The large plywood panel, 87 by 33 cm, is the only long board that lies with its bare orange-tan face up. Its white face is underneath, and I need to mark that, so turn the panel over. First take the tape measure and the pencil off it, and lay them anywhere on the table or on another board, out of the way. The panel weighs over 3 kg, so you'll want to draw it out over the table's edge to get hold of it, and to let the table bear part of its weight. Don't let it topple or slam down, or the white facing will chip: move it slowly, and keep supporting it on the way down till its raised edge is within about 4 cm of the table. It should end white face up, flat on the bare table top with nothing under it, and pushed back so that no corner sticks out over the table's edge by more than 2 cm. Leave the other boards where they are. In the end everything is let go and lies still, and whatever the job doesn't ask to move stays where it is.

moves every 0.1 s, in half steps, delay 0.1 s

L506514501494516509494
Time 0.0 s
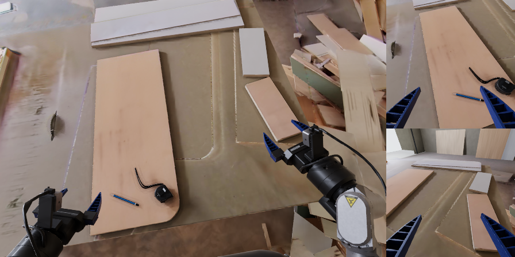C563 R557670334460529587591501542102e578659208 L406671285507558581599503489102e424661178

L512526502489530516494
L514532503486536518491e418462491
L514530503488536520494e412454489
L513536498486536522491
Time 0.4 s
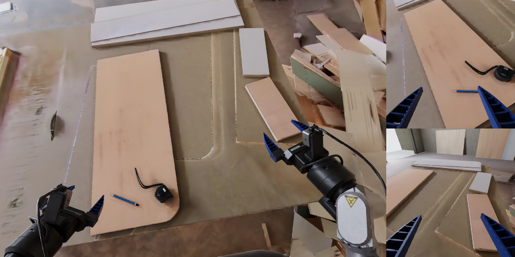C563 R557670334460529587591501542102e578659208 L409678285518568571591515462090e412656178

L514536501486536520494
L514532503486536520491e427454521
L514532503486536518494e423446522
L512534500486538520491
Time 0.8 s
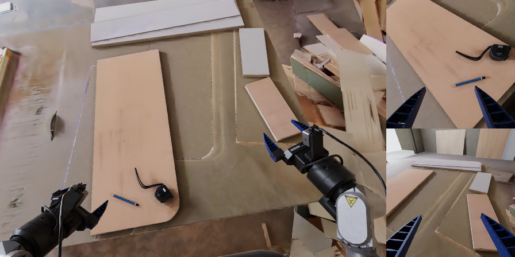C563 R557670334460529587591501542102e578659208 L411683285524576560578522441081e400649181

L512532502486536520494
L514530503486536520491
L514530503486536520494e446452547
L514530503486536520491e447444551
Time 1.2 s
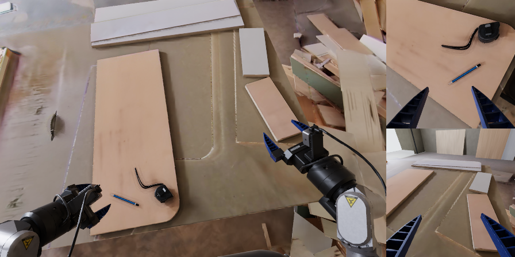C563 R557670334460529587591501542102e578659208 L414691285527586544554525419069e390641191

L512532500486538522494
L514532503488538520491
L511530504488536520493
L511530504486536520491e477464565
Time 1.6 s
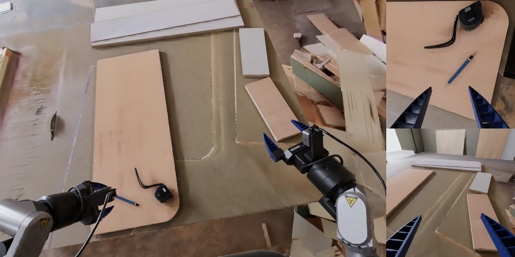C563 R557670334460529587591501542102e578659208 L416698285524593528526522406058e384635203

L511530506488536520494e481460570
L507530503488536520491
L512532502486536520494
L513530505488536520491
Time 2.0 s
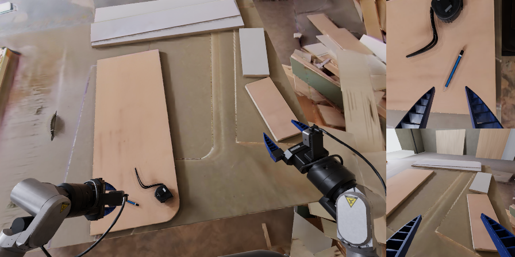C563 R557670334460529587591501542102e578659208 L418704286515598514498515401048e384631216

L513530507488536520494e508482567
L509536504488536520493e510480567
L504542503488536520495
L504544501489528514500
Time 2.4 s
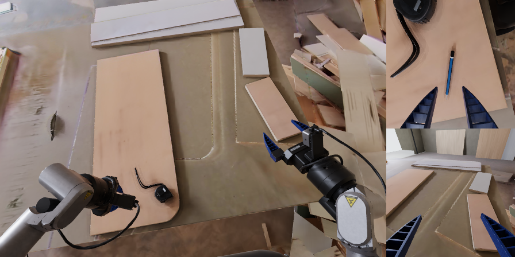C563 R557670334460529587591501542102e578659208 L419712286504600503472504404039e386631226

L504540503492522511500
L500522502497510507500e507490526
L502508500e497484516
hold
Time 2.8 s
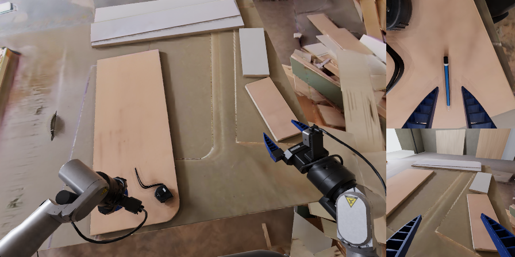C563 R557670334460529587591501542102e578659208 L420716286500600501466501406039e389632231

hold
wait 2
L502502502
L503504505
L503506507
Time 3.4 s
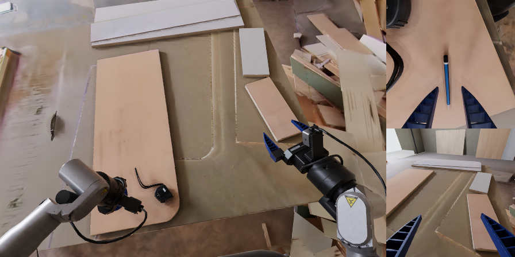C563 R557670334460529587591501542102e578659208 L420716286500600501466500406039e389630232

L502508509e500480520
L502506509e498474522
L495506503
L498508502
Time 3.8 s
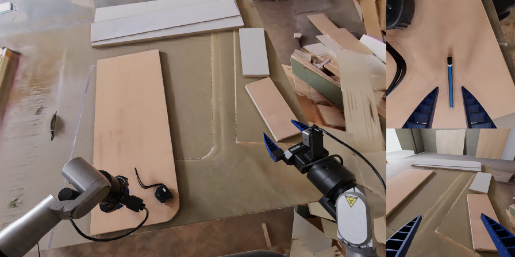C563 R557670334460529587591501542102e578659208 L420718288500600501466501406039e389628234

L498508500
L500510500
L500512498e500488510
L500512498e498484512
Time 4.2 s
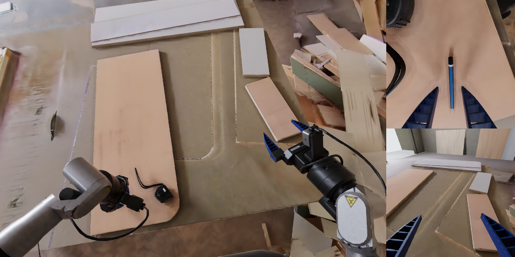C563 R557670334460529587591501542102e578659208 L421720288500600501466501406039e389628235

L496508499
L496508501
L498508500
L500500500
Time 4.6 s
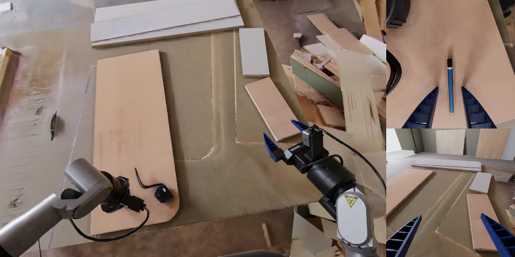C563 R557670334460529587591501542102e578659208 L420720288500600501466501406039e389627236

hold
L500498500
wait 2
L500498500
L500498500500500500461
L500498500500500500461
L500498500500500500475
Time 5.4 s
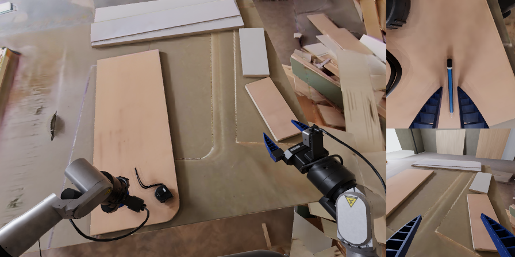C563 R557670334460529587591501542102e578659208 L420720288500600501466501406007e389626236

L500500500500500500494
L500500500500500500494
L500500500500500500494
L500482500
L500466500
L500442502
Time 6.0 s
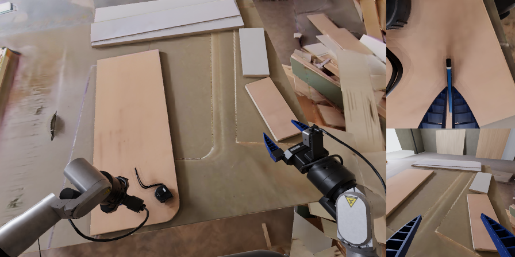C563 R557670334460529587591501542102e578659208 L420715287500600500466500406007e387623236

L500428502e483448505
L499452504e489460506
L499486504
L501502496
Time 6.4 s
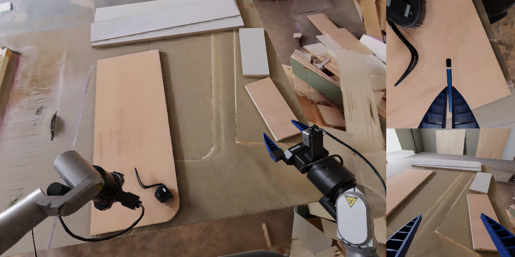C563 R557670334460529587591501542102e578659208 L420708288500600501466501406007e385618236

hold
hold
R470506486495496495500 L467502494502484500494
R442512475487492491500 L431504489506468501494
R411516463484488489500 L402504481507460503494
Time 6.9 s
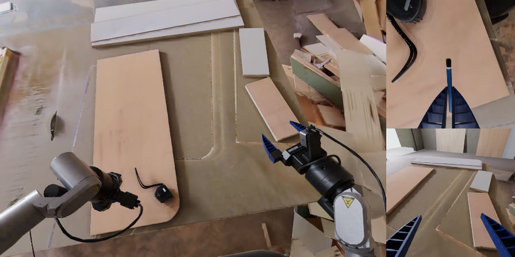C563 R550672331459536584590500544102e578660208 L411708287499600504480504402007e383616231

R402516459482488486500e501500504 L400504479507458505494
R392512457482486486500e505502515 L398504479507456505494
R393514455481484484500 L398504480507458503494
R392512457480484486495 L394504480507458503494
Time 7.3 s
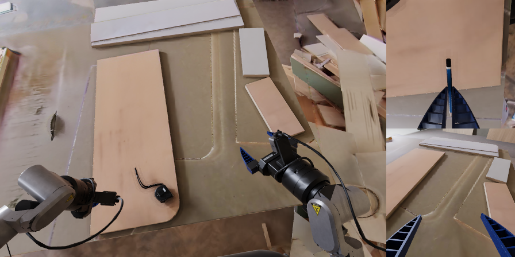C563 R531677322458553573586497551101e576661212 L392708283495599509511509401007e378611222

R392510459482484486495e488510551 L396504480507456505494
R394512459482486486500e494506562 L396504478505456505494
R394514457483484484500 L396504478507456503494
R392512457482484486500 L394504480507456503494
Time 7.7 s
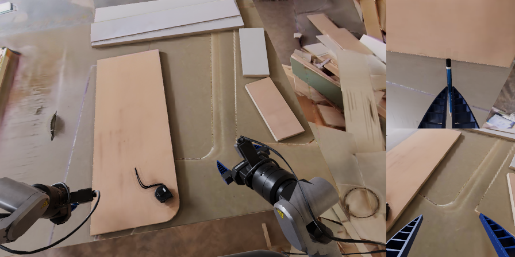C563 R511681313459568561581496559098e573661225 L371709280489599512540515410007e376607216

R390510459482484488500e483494599 L396504478507456505494
R390512459482484486500e552444673 L398502480507456505494e497510481
R402516461485482481500 L398502479507456503494e499516484
R407520462486482477495e511370720 L398506479508456502494
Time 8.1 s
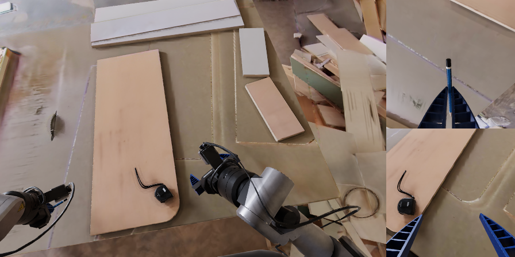C563 R489685303459579545576501565097e570652252 L350709277482598513566522428007e376608213

R411518467486482477495e449382673 L398506479507456503494
R408514470488482479500 L404508480507456503494
R404512469485484483500 L410514483507456503494
R403524463481486482500e383454547 L433534489506466503494
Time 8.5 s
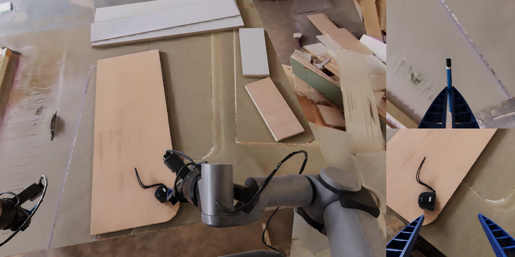C563 R473689296466588532568500573093e561637275 L333711273477597512582526450007e377613214

R406532468481486482500e383458528 L454548495506476501494
R432548481485488485500 L478550498502488500494
R459564492486490487500 L490542498500492500494
R484564497488494490500 L497532504
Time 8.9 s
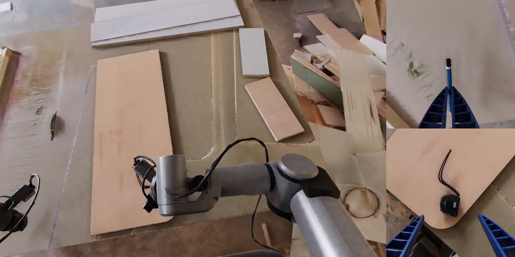C563 R459698291473595518562503579093e543632279 L327720273475596511588527460007e380620219

R492550500491496492500e476478508 L498526502502496502494
R498526502495498495500e488468518 L498512500502498502518
R504506511 L500504498498500500518
R503498507 L499500496498500500513
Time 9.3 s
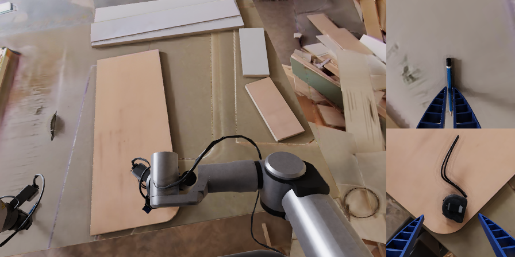C563 R457705291476596513560504580093e539630280 L327723273474596511588528462022e381623221

Re503490507
Re503490507
hold
hold
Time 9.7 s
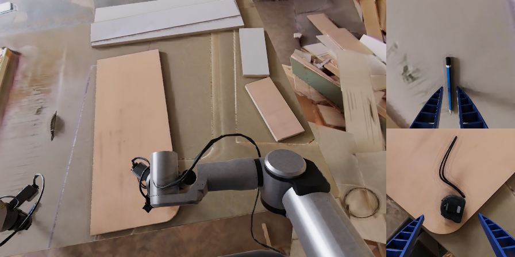C563 R458704291476596513560504580093e538629280 L327723273474596511588528462023e380622220

hold
R495514507500514502495 L502464500
R490528512500526502495 L506430501
R491540504498524500494 L526426521505494493513
R494544499498516500500e483508491 L554444539509486483513
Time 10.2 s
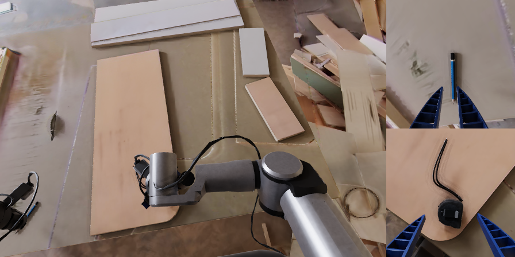C563 R456710294478596516571505570087e536630279 L331711275477597512591525466031e378617218

R498546498498512500495e489508492 L574466559512482478518
R502544500500508500500 L582480571515480476511
R498528498500504500460 L590490574515478474517
R501512494498502500460 L590492572513478474512
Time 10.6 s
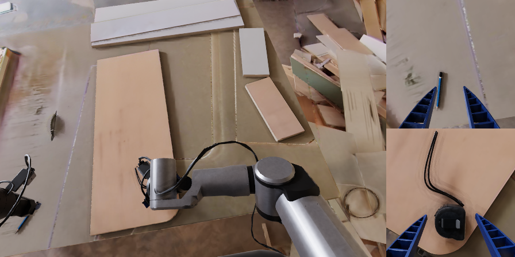C563 R456716294479596517575505566062e535632277 L347708288492598519598511484053e378615220

R499502496498500500460 L590490572513478474517
R498502498500500500460 L592490575515478474511
R498502498500500500460 L590490574515478476517e513528515
R500500498500500500460 L590490572515478476512e513530515
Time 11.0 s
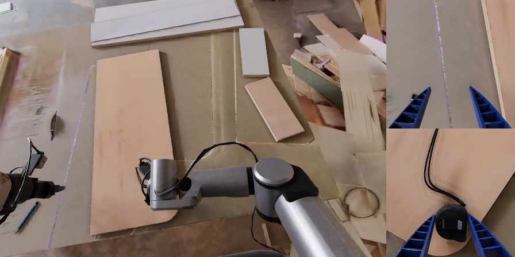C563 R456716294479596517575505566054e535632277 L365706302505596528600495502074e380619223

R501486496 L593494569515478474517
R500474498 L592498564515478474512
R497454504 L586506551512484478513
R497444506 L577514535509488483507
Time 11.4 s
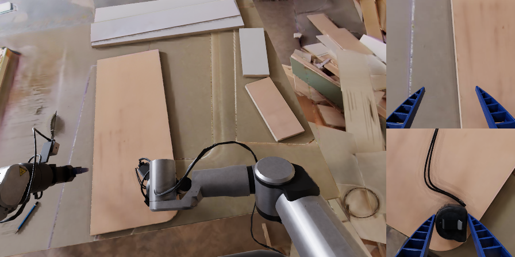C563 R456711293479596517575505566054e535630278 L382706314515591538596478515092e383624225

R495444505 L560520518504492489507
R497448507 L547520509503494493500
R497468506 L524512503
R497486506 L509506498
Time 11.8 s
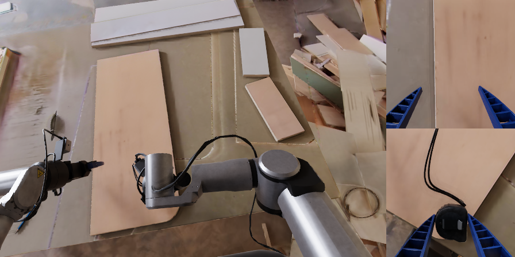C563 R456704293479596517575505566054e536627280 L390709316518589541594473518097e384626225

R499496504
R499496504
R499496504
R499496504
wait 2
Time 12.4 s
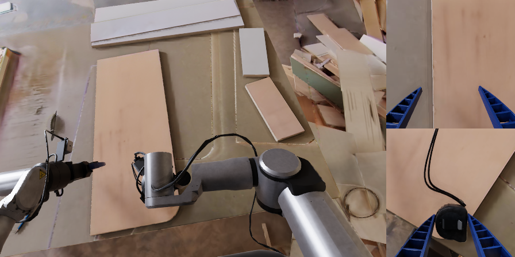C563 R456703293479596517575505566054e537627281 L390709316518589541595473518097e384627225

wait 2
R536500505 L506518499
R571502510 L513536498500502500500
R603506516 L513546494
R613506514 L509542498
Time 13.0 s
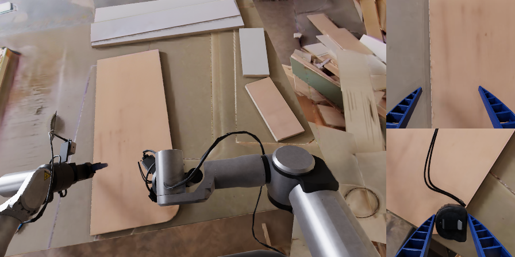C563 R467703296478596518575505566054e548626282 L391714316518589541595473517097e385629226

R619506515 L506534499
R618506512 L506526499
R618506512 L506512501
R618506512 L508504502
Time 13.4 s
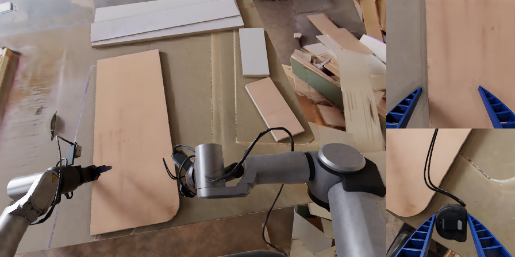C563 R494703299478596518575505567054e573623280 L392719315518589541595473517097e387632227

R619506515 L510500502
R619506515 L512500502
R619506515 L512500502
R619506515 L512500502
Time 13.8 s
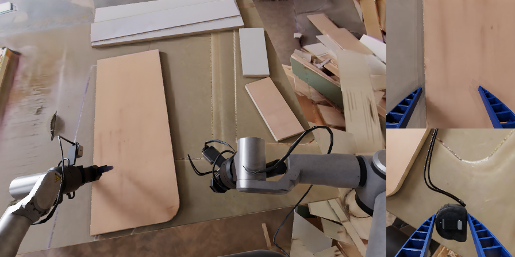C563 R514704302478596517574505567054e590618274 L394719316518589541595473517097e387632227

R619506515 L516500501
R621506515e570466442 L519500497
R621504515e562466441 L525500495500496500500
R623506515 L536500491
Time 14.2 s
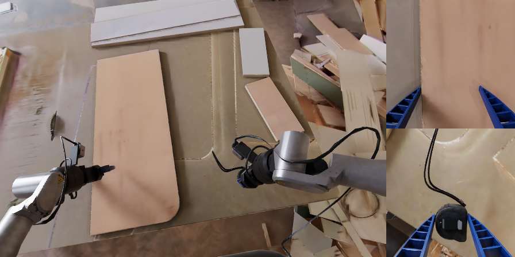C563 R537704306478596517574505567054e604609264 L395719316516590542595474520099e387632226

R623516517 L549500487498496498500
R621524517 L554502486499494496500
R588548509 L558502487501494496500
R558568505 L558502487500494498500
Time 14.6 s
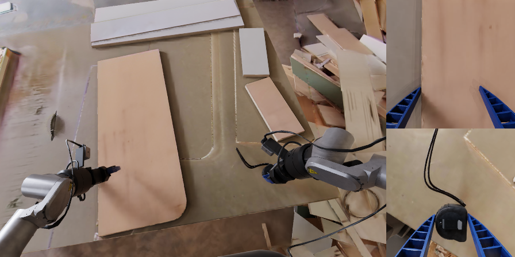C563 R559708310478596518575504567054e610605257 L403719314514589543593474525099e386633224

R523568494 L560502485498496498500e508520489
R509554494 L562502485498496498500e512524490
R501540494 L563502488499494496500
R501532494e495530495 L565502490499494496500
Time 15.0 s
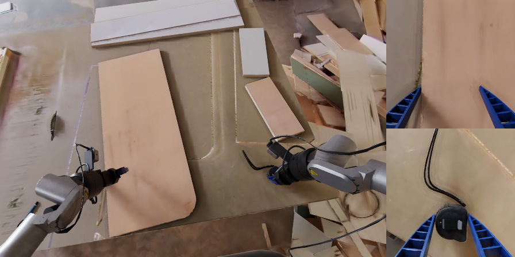C563 R562719310479596518575504566054e610610256 L412719311510590543592475531099e388636222

R501518494e497520495 L563502492499494496500
R499508496 L565502490501494496500
R500504498498500500527 L563502492501494496500e531546488
R500504498498500500527 L561502491499496496500e537552487
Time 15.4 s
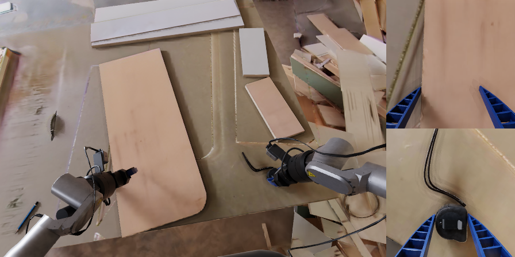C563 R562721309479596517575505566057e610612256 L420719310507590544590475535099e391640221

R498502498500500500522 L556500492499494494500
L552500494501496494500
R499502496 L542500496501498496500e534538490
R502502498 L538500495e541542489
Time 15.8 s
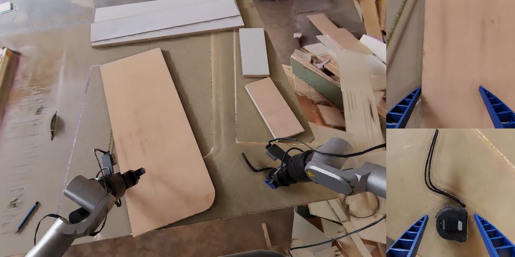C563 R562721309479596517575505566079e609613256 L428719309506589544589475538099e396648220

L529500497499498494500
L521500498
L515500499
L513500498
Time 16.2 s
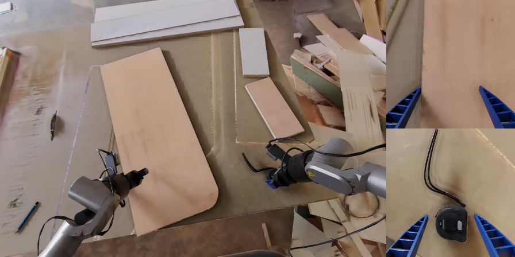C563 R562721309479596517575505566079e610612256 L429719309507589544588474539099e399650217

L513500498
L513500498
L513500498
L513500498
L513500498
L513500498
R500468500 L503468493509494487484
R500436500 L493436484519488477484
R508406510 L493436464526486472482e499512388
R514396511 L487458440524484472491e522522362
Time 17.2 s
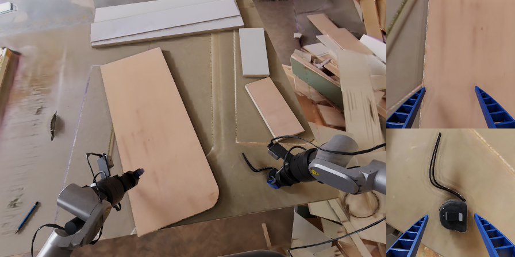C563 R562711308479596516575506566079e612605254 L429709307515582555582458539080e398650205

R526398513 L492486415522480470490
R532404514 L495494407524480472494
R534422515 L501504398522482472491e556480346
R530438514 L501504400522482472494e553462363
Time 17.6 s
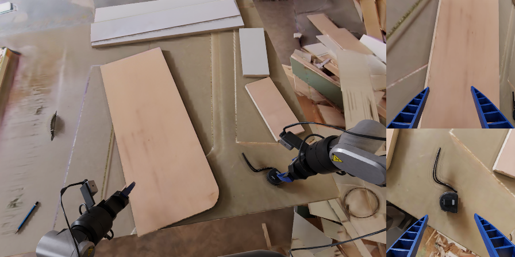C563 R569692309479596516575506566079e614592250 L428706288524564573564433538067e403647175

R520454510 L496502402522478472491
R517462509 L502502405521482474494
R509476508 L501512433509490483500
R505488507 L506516446507494485494
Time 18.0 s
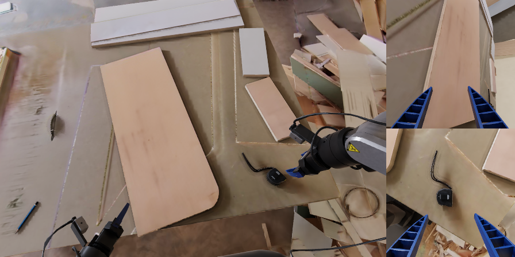C563 R572687310479596516575505566079e615588249 L428706274524551583549420534060e402636162

R499494506 L502502460510492488494
R499494506 L502512427512490482500
R499494506 L507516420519486475494
R499496504 L516530416521488474495
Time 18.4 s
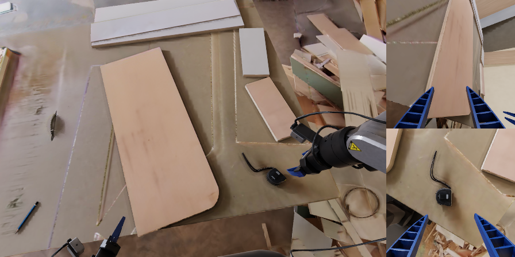C563 R572687310479596517575505566079e615587248 L428706262522536591534410527053e394630165

R500496502 L518538436523486474495
R500498502 L522546451524486472500
L523552464526486472500e561596532
L526558470525486474500e554608578
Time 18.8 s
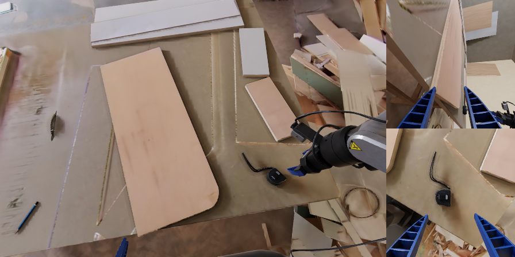C563 R572686310479596517575505566079e615587248 L431713251516514598513402512048e401642170

L526556481521488477500
L529548489518494483500
L523526498510502492500
L516510503507506497500e519524550
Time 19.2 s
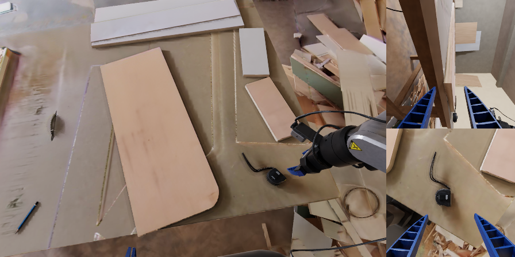C563 R572686311479596517575505566079e615587248 L434722247508503600500400503048e410658187

L509504506504508499500e504504511
L502504502e500498492
Le500498492
Le500498490
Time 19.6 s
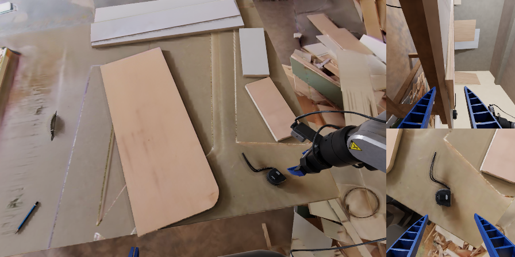C563 R572686311479596517575505566079e615587248 L435722248510502599501400502048e411660192

Le500498488
Le500498488
L503500505500500500494
L505502507500500500493
L507502507
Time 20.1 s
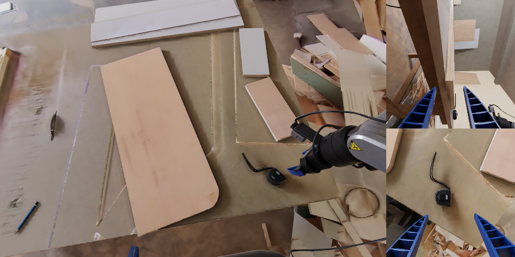C563 R572686311479596517575505566079e615587248 L435722248510502599501400502043e411660192

L507502507e501496484
L506500509e499496482
L499500504
L501500504
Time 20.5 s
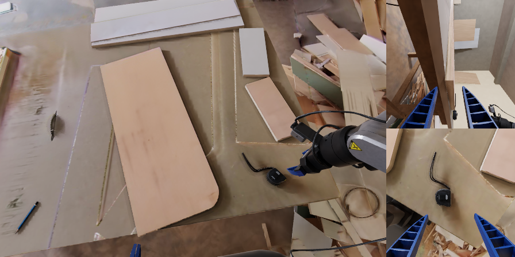C563 R572686311479596517575505566079e615587248 L437723250510502599501400502042e412660191

L505502505
L507500507
L506500509
L504500509
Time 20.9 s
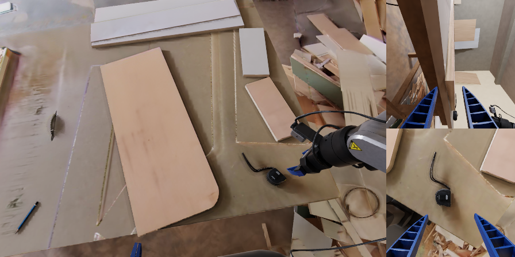C563 R572686311479596517575505566079e615587248 L438723251510502599501400502042e412660191

L504500509
L504500509500500500492
L504500511500500500492
L504500511500500500495
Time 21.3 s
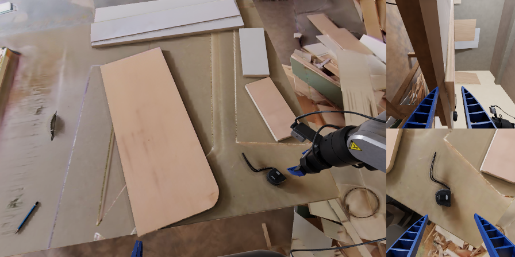C563 R572686311479596517575505566079e615587248 L438723253511502599501400502035e412660191

L502500511e499498494
L502500509e499498494
L499500506
L500500508
